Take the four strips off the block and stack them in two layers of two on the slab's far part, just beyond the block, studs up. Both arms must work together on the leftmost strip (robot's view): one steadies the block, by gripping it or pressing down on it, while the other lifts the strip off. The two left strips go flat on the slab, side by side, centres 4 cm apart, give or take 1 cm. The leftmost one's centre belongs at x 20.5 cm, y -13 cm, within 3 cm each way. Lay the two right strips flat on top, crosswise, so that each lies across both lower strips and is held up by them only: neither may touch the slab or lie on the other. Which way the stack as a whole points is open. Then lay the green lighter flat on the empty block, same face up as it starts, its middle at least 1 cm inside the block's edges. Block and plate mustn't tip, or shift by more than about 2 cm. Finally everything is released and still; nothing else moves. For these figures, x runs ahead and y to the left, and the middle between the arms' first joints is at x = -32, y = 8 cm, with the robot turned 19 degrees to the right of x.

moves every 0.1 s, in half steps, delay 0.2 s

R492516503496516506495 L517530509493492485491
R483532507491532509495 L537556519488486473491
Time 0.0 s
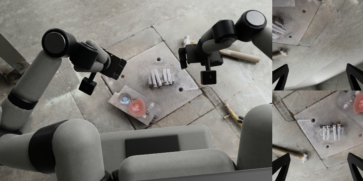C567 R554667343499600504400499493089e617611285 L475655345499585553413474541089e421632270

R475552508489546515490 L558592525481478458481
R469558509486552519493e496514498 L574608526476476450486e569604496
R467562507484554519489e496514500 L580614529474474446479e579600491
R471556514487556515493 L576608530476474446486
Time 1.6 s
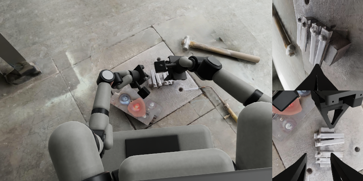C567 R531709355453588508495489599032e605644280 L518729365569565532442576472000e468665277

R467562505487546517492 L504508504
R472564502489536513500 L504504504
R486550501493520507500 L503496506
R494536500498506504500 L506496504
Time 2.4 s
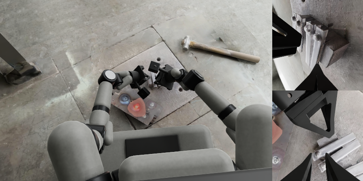C567 R524727357447583517531500595020e592659276 L518732366569565532441576472000e468664279

R502506502 L504496502
hold
Le492496501
Le492496501
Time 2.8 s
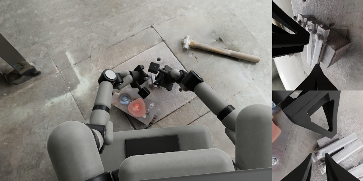C567 R524729357447583517531500595020e592660276 L518732366569565532441576473000e468663280

L496500502
L492504499
L496504498
hold
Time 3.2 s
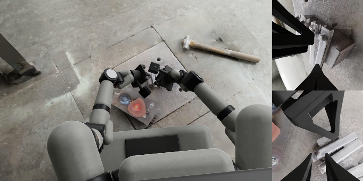C567 R524729357447583518531500595020e592660276 L519731366569565532441576473000e468663280

hold
hold
hold
hold
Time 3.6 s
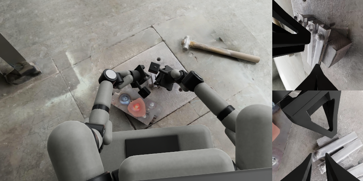C567 R524729357447583518532500595020e591660276 L519731366569565532441576473000e467663280

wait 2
R498508502 L500508500
R496516502 L500516500
R498520500 L500520500
R496518500 L504514502
R496516498 L508506505
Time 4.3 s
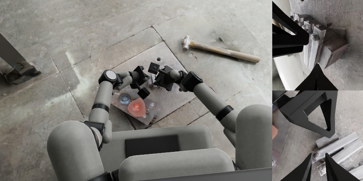C567 R524731358447583518532499595020e590660276 L518735366569565532442576472000e467662282

R498514498 L508506505
R498512498 L504508500e495484516
R500510498 L504506498e493486513
R500506498498500500480 L496506496
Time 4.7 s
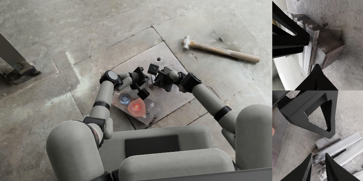C567 R524734358447583518532499595020e589661276 L519737366569564532442576473000e468660284

R500502498498500500480 L489512493
R502502498498500500490 L487518485
R502502498500500500490 L488522479
R502494498500500500490 L490520481
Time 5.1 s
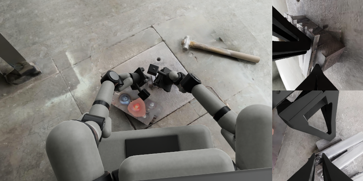C567 R523734358447583518532500595010e589661276 L518737366570563533442577474000e467659285

R502486498 L493520483
R504470498 L495518486e494496501
R512460497 L495518486e492496501
R518456498 L493520485496500506500
